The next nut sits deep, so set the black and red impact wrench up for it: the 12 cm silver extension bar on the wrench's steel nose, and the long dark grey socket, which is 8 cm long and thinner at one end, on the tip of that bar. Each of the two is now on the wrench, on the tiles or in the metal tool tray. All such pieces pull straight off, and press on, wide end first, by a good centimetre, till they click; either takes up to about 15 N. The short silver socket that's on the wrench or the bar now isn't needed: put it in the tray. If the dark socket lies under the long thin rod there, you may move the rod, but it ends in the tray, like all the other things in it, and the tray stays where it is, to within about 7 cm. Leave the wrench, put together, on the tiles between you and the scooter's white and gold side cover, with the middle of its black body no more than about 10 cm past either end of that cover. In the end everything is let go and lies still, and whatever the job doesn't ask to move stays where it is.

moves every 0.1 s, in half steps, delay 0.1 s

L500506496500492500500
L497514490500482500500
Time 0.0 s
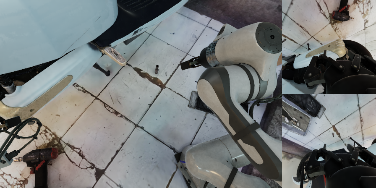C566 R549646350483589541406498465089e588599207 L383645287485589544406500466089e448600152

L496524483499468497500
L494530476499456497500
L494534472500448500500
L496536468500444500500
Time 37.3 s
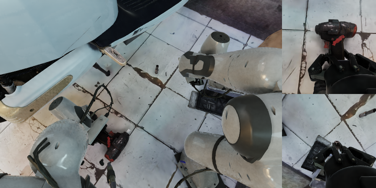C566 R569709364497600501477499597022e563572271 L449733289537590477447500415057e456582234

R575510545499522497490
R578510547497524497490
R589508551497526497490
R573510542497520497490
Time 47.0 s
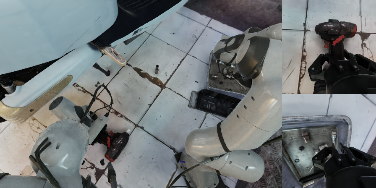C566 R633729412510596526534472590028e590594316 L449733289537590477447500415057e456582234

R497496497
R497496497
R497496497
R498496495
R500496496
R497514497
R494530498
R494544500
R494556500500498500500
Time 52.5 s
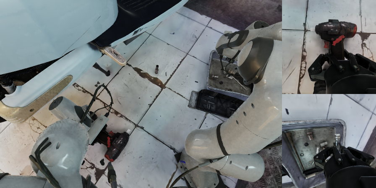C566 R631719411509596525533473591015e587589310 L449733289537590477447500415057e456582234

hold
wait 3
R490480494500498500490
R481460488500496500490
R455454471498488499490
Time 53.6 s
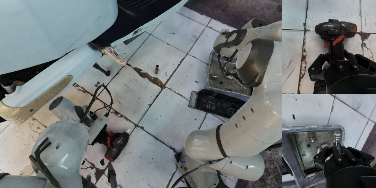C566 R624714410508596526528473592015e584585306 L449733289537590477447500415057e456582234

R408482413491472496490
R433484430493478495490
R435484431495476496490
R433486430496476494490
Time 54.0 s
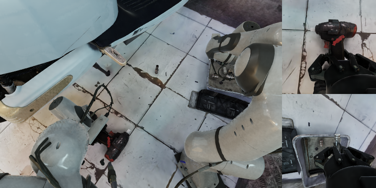C566 R611713402505597524519476595015e579581300 L449733289537590477447500415057e456582234

R424488426496472494490
R440486439496478494490
R437486438498476495490
R435484437499476493490
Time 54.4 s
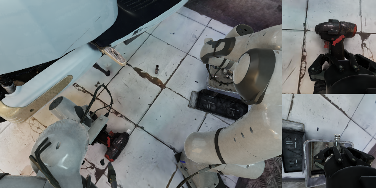C566 R601713395504598522511478597015e576578295 L449733289537590477447500415057e456582234

R424486431497472492490
R441486442499478493490
R440486441499478493490
R437486438499476493490
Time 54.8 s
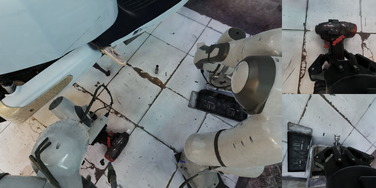C566 R591713389503598520501480598015e573576290 L449733289537590477447500415057e456582234

R426488432499474493490
R443488443498478495490
R441486442499476493490
R440486439499476493490
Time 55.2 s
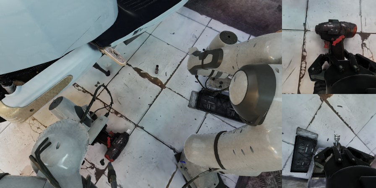C566 R581713383502598518493482598015e570574285 L449733289537590477447500415057e456582234

R428488432498472495490
R446488442498478495490
R445488439498478495490
R441488437498476495490
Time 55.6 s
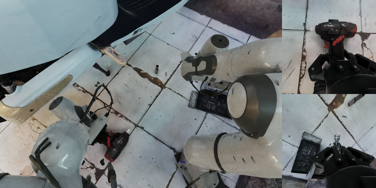C566 R572713377501598517484483597015e567573280 L449733289537590477447500415057e456582234

R429490430496474494490
R447488440498478495490
R445488439498478495490
R442488436495480496490
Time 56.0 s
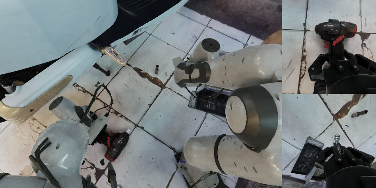C566 R562713371500599516474484595015e565573275 L449733289537590477447500415057e456582234

R431490429495476496490
R446490442497482497490
R445488439497480497490
R444490436495480496490
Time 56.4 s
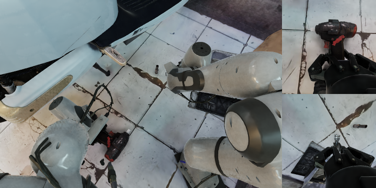C566 R552713365500599515465486593015e563572271 L449733289537590477447500415057e456582234

R433490432495476496490
R451490444497482497490
R450490443497482497490
R447492440498480495490
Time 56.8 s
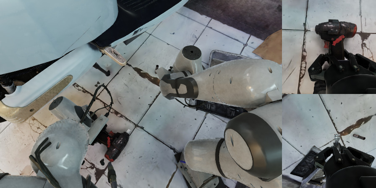C566 R542713359499599512457488590015e562572266 L449733289537590477447500415057e456582234

R436492433496478494490
R453492445497482497490
R451492444497482497490
R450492443497482497490
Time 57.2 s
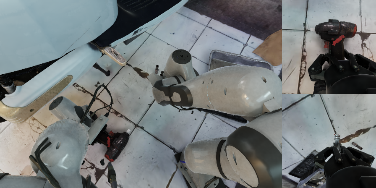C566 R532713352499599511449490585015e561572263 L449733289537590477447500415057e456582234

R437494436496478494490
R454494447498484495490
R453494446498484495490
R451492446498484495490
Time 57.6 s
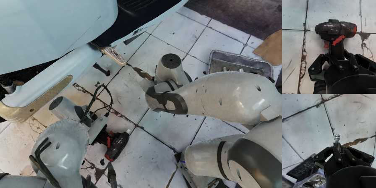C566 R522713346499600509441492580015e561572261 L449733289537590477447500415057e456582234

R441492437495480496490
R456492450497484497490
R454490449498484495490
R453492445498482495490
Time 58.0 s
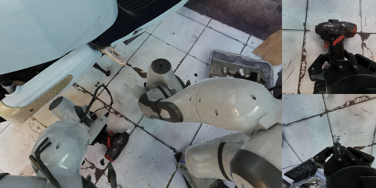C566 R513713339499600507434494575015e560572259 L449733289537590477447500415057e456582234

R444492435496480494490
R459492447498486495490
R460492443498486495490
R463494438498484495490
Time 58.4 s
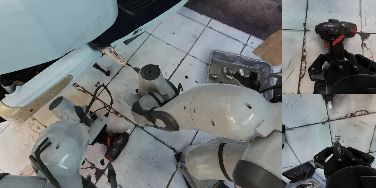C566 R504713331499600505428496569015e560572258 L449733289537590477447500415057e456582234

R456494426499480493490
R470494441500484494490
R475514445500486494490
R478534448500488496490
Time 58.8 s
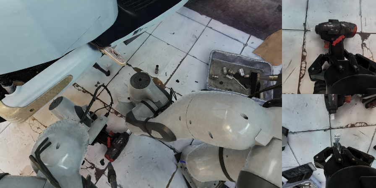C566 R497713322500600504422498562015e559572257 L449733289537590477447500415057e456582234

R478550448498488495490
R485566462500490496490
R494572476499494497490
R504570491
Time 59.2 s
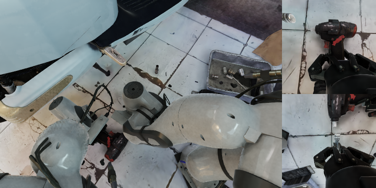C566 R493719315502600504419499558015e556573260 L449733289537590477447500415057e456582234

R507562499
R506552500
R504538500
R500528496
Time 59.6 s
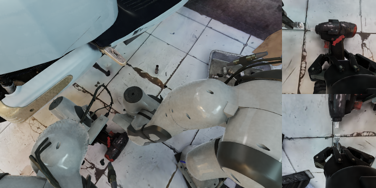C566 R493727314502600503419500558015e552573270 L449733289537590477447500415057e456582234

R497520492
R495518491
R495518491
R495518491
